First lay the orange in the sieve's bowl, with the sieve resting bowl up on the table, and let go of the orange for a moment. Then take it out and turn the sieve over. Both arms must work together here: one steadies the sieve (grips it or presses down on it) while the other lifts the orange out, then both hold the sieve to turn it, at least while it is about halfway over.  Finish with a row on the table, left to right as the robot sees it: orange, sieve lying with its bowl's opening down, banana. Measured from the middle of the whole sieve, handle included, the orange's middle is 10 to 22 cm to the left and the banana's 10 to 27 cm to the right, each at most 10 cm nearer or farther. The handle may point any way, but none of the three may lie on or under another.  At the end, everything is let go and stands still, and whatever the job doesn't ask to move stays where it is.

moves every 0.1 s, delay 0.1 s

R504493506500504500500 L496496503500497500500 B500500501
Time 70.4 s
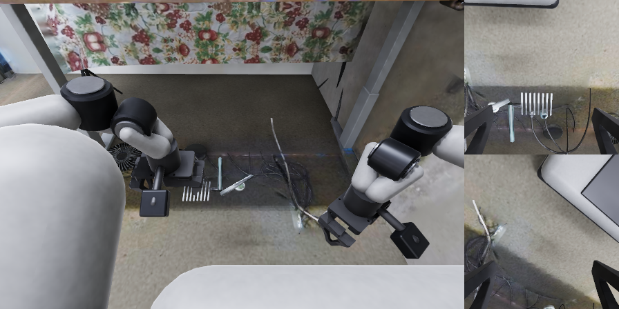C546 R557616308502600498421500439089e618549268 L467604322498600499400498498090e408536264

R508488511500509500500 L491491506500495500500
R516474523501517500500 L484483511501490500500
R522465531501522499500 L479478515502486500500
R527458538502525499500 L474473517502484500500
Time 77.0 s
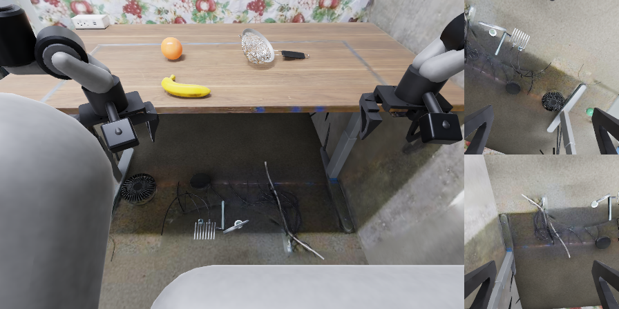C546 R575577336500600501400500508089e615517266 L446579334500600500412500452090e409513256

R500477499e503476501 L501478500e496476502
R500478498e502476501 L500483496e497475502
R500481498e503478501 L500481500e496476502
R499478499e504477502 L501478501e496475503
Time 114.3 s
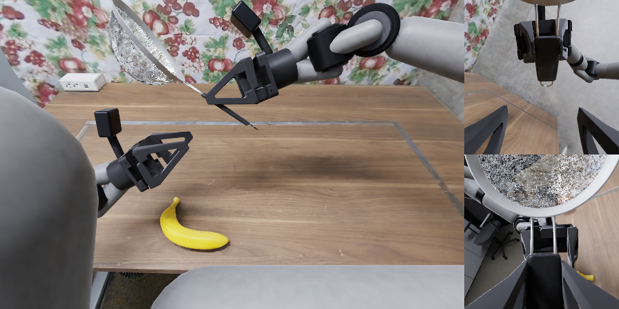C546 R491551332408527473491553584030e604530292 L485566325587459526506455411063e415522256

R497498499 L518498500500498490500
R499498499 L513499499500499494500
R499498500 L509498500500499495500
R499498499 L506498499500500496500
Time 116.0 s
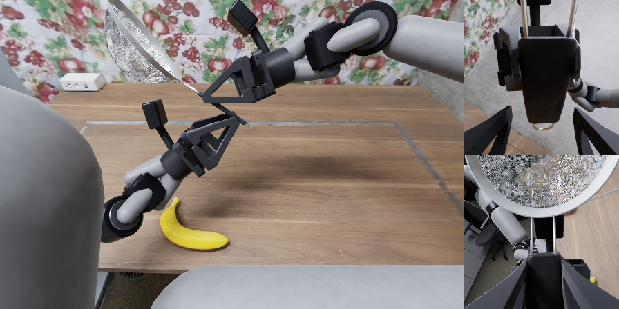C546 R490551332408527473491554584030e603530292 L504557330579446530503456410055e416533265

L505496500501501500460
L502498499501500501475
L502498499501500501485
L501499499501500501485
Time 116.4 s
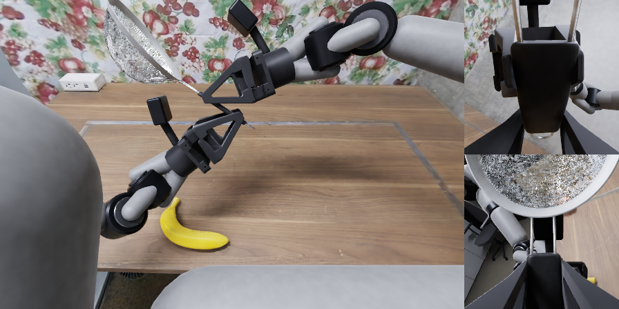C546 R490551332408527473491554584030e603530292 L506556330579446529503456410030e416533266

L501499499501501501485
L501498499
L502498499
L501498499
L501498499
L501498499
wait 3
R498497501496502504490 L498499498497502503490
R495495501493504507490 L495499497494504507490
R491491502489507513490 L489498495489507512490
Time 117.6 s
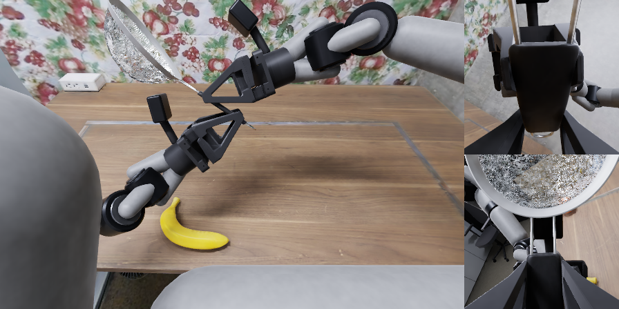C546 R489550332407525474492556583030e604531292 L505556330582449528503455411030e416530264

R489490502486509518490 L485498494486508516490
R488489501485510521490 L481497493484509519490
R488489501484510521490 L481495493484508519490
R489488501484508522490 L481492493484507520490
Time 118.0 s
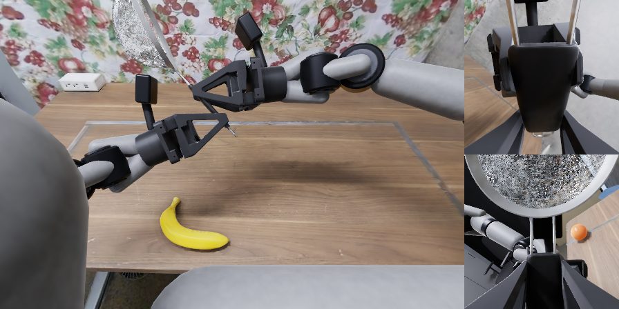C546 R485548332401497484486569571030e605540291 L499556327594477525505439421030e416515252

R489489501485507522490 L480492494484506520490
R488489501486507523490 L480492495485505521490
R488492501485506523490 L480493495485504521490
R488492501486504523490 L480494495486503521490
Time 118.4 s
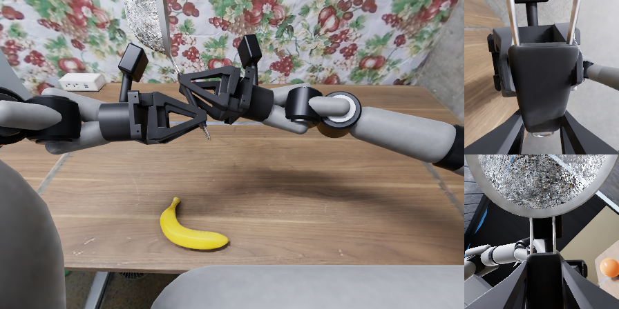C546 R481544333406465498470577557030e603554290 L491554324598512517520426435030e419505241

R489491500488504523490 L481493496487502521490
R490492500490503520490 L485493497490501518490
R492493500492501517490 L488495498492501515490
R494496500494501512490 L492496499494500510490
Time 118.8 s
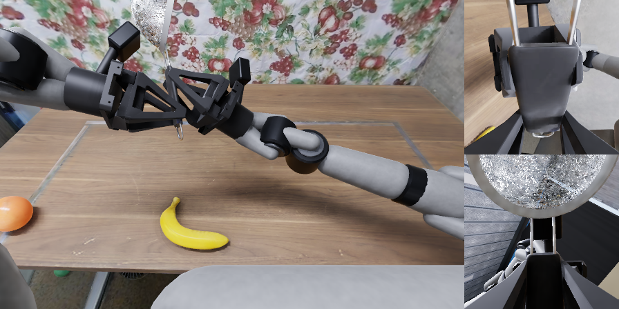C546 R476541333421440510450574545030e596569289 L483552322591541509540425447030e420502240

R496496499496501510490 L495496499495500507490
R499498500498500505531 L499498499497500503490
R501497499500500502531 L502498500
R501499500501500501522 L502498500
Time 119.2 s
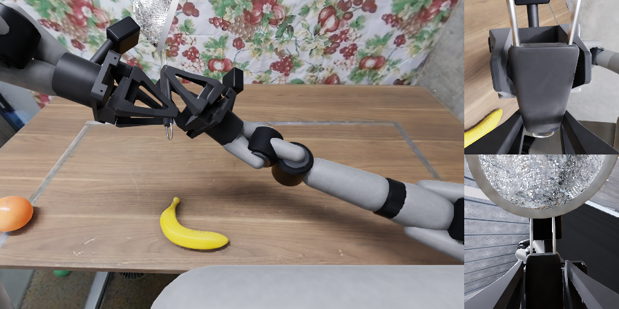C546 R475541333427433514443571542056e592575288 L480552322586550506547426451030e420501241

L501498500
R501498500 L502498500
L502497500
L501498501
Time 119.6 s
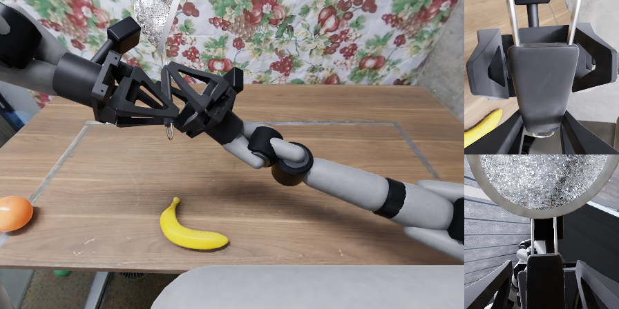C546 R475540333428432514442570542059e592575288 L481552322586550506547426451030e420501241

hold
L501498501
L501498500
hold
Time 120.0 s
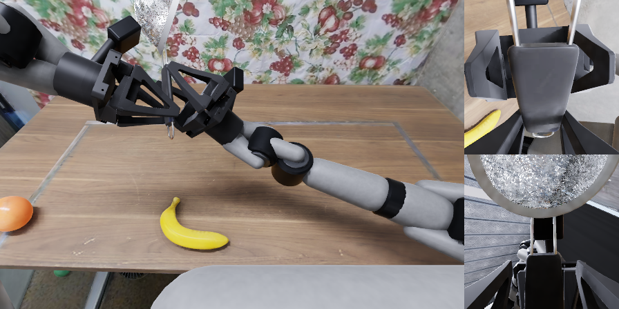C546 R475540333428432514442570542059e592575288 L481551322587550506546426451030e420501241

hold
R507505498
R513511497
R524524496 L496502501501502502490
R532531494 L492504501502504503490
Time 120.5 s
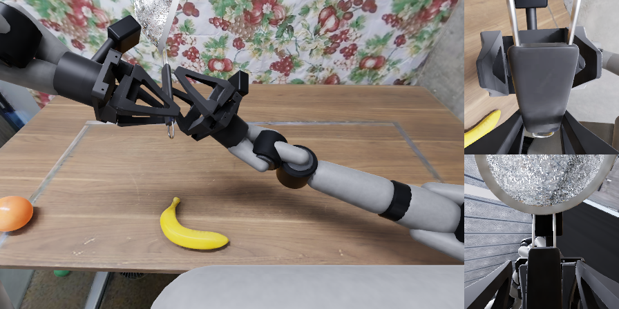C546 R478543332428432513442569543059e595575286 L481551322586550506546426451030e420501242

R535536494 L484510502505510506490
R535535493 L476515504507513508490
R529528493 L468520507509517510490
R524523495 L463524507510520512490
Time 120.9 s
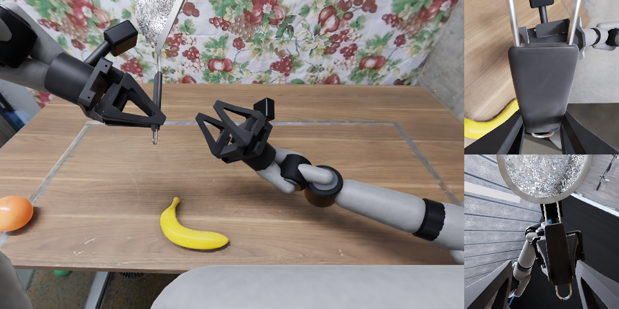C546 R492556330428432513442569543059e603573279 L473556323581559498545436438030e420502244

R517516496 L460526508510522514490
R512512497 L460527507510522514490
R506507498 L460526507510522514490
R502503499 L459526506510522514490
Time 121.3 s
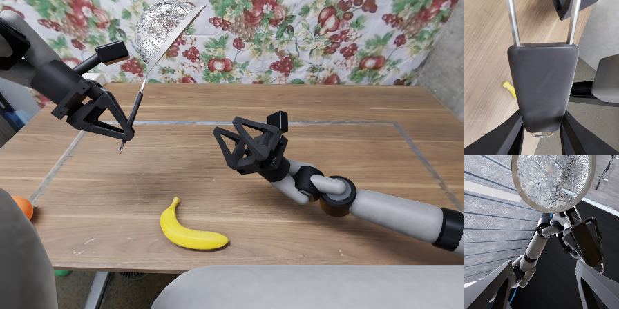C546 R498562328428432513442569543059e607571275 L454569327562577485532458415030e419504248

L460525507510522514490
L460526507510522514490
L459527507510522514490
L458527506510521514490
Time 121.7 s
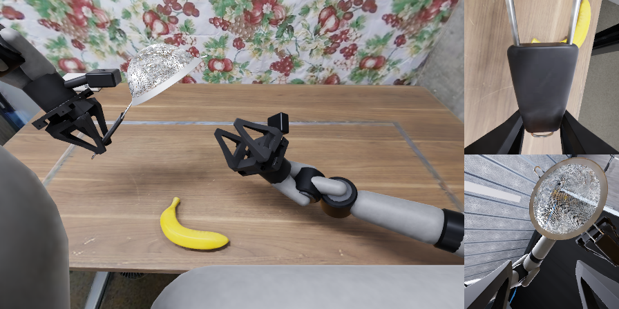C546 R498562328428432514442570543059e607571275 L439578330542589482512475404030e418506250

L458526507510521514490
L458526508510521514490
L458526509511521514490
L459527508511522514490
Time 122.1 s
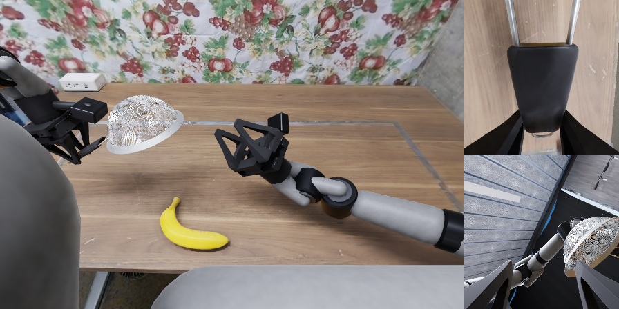C546 R498562328428432514442570543059e608571275 L420589333514598489481492402030e417510253

L460526507510522514490
L462526508510521514490
L467527507510519513490
L472528505508518511490
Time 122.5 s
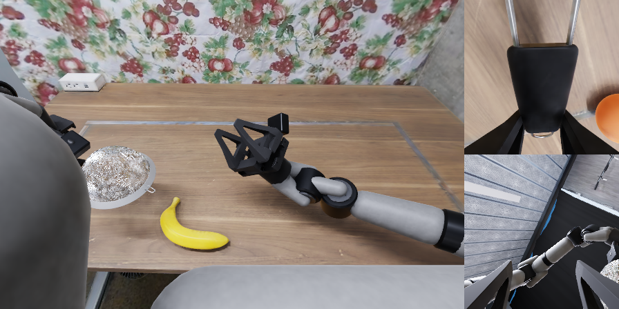C546 R498562328428432514442570543059e608571275 L406599337495600502456499410030e416513255

L482534502504510506490
L489538501501503502490
L497534500
L499527499
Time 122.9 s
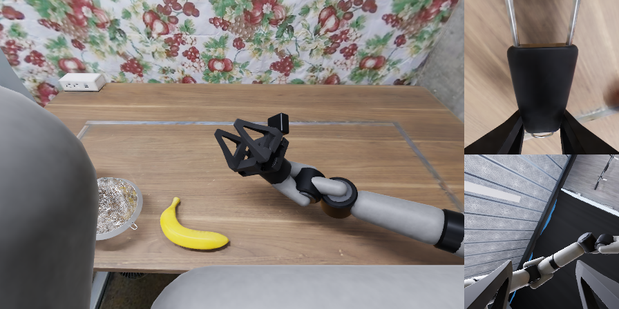C546 R498562328428432514442570543059e608571275 L399614338488599508446500416030e415518259

L499520500
L498517499
L499511498499500501530
L499505499499500501530
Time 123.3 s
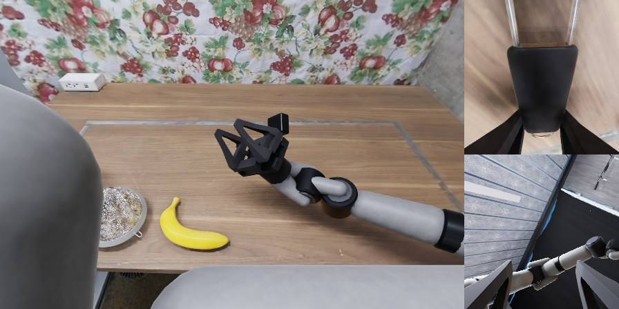C546 R498562328428432514442570543059e608571275 L399619338488599508446501416034e414521261

L498502499500500501523
L498501499500500501505e497502497
L498500499
L497502495
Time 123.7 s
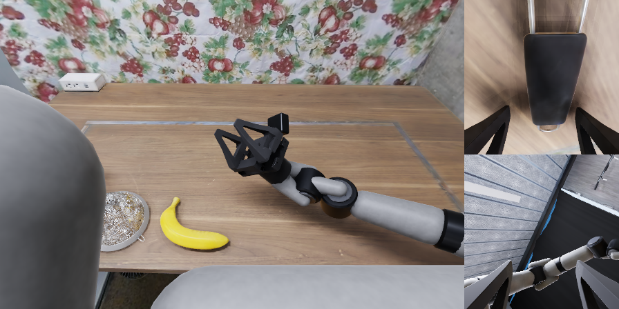C546 R498562328428432514442570543059e608571275 L400620340489599510445502416059e414522261

L496502494
L498499499
L499499500
L499498501
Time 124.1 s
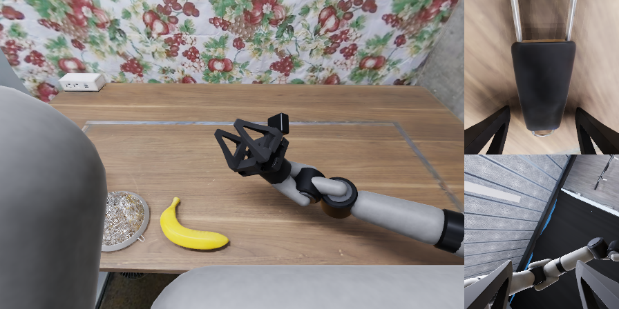C546 R498562328428432514442570543059e608571275 L399621338488599508445500416059e414523261

L500498501
L501498501
hold
hold
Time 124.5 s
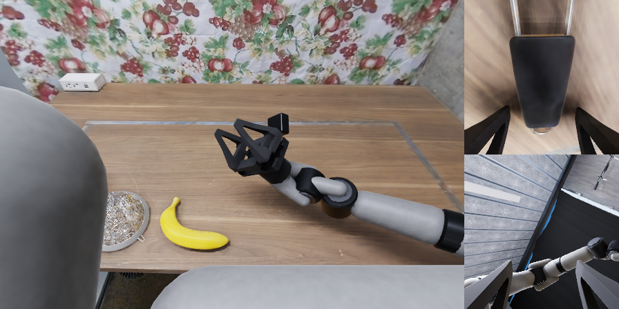C546 R498562328428432514442570543059e608571275 L399620338488599508445500416059e414522261

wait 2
L501490499
L502482499
L503467499
L504457499
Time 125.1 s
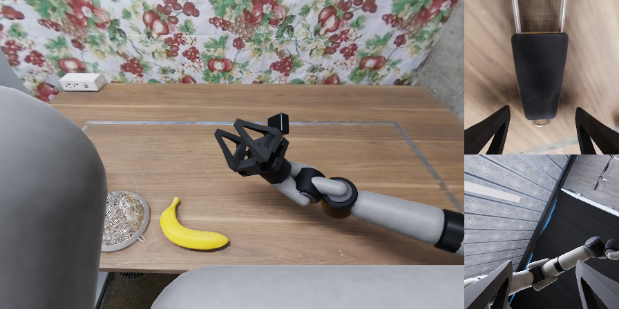C546 R498562328428432514442570543059e608571275 L399616337487599508446499416059e414520259

L503453499
L501455499
L501461501
L502467502
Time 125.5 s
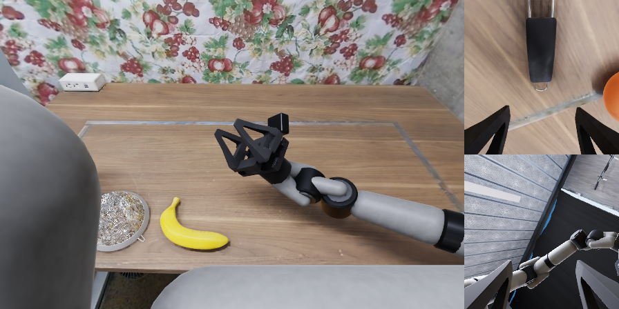C546 R498562328428432514442570543059e608571275 L399600337487599508446499416059e415513254

L503477500
L503482500
L502490500
L502495501
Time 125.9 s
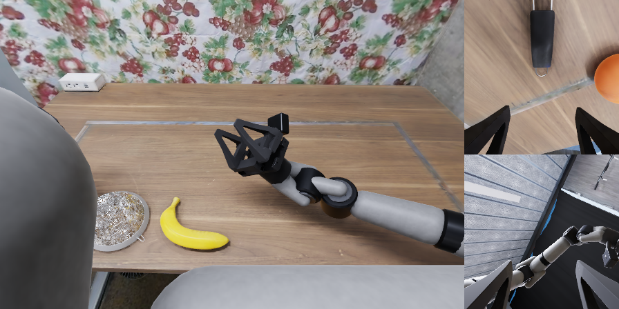C546 R498562328428432514442570543059e608571275 L399592337486599508446500416059e416510252

L503498501
L503498501
L503498501
L503498501
L502498501
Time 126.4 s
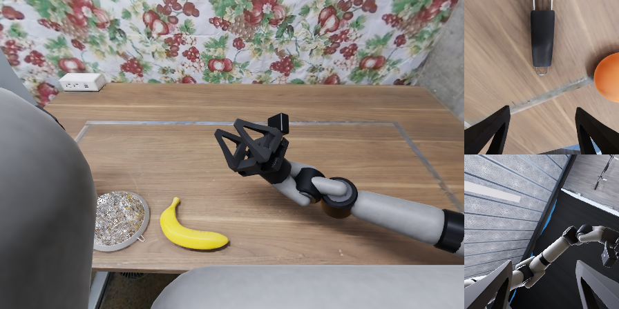C546 R498562328428432514442570543059e608571275 L400591337487599508446500416059e416510252

L501498500
hold
hold
hold
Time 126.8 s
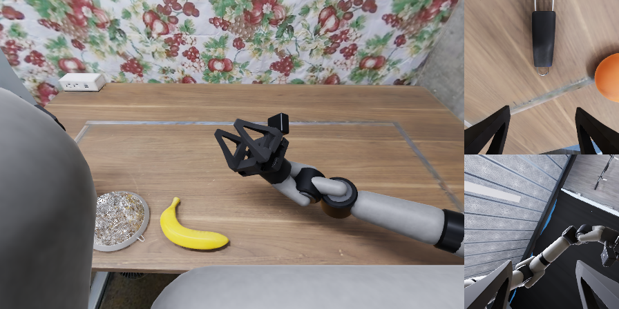C546 R498562328428432514442570543059e608571275 L400591337487599508446500416059e416510252

hold
hold
hold
hold
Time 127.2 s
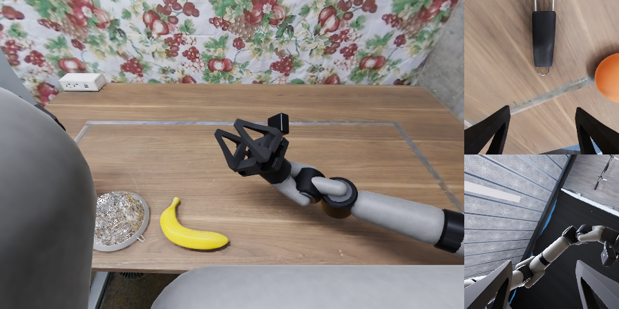C546 R498562328428432514442570543059e608571275 L400591337487599508446500416059e416510252

hold
hold
hold
hold
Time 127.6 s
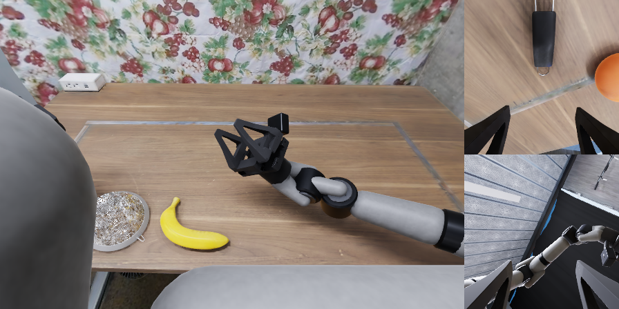C546 R498562328428432514442570543059e608571275 L400591337487599508446500416059e416510252

done
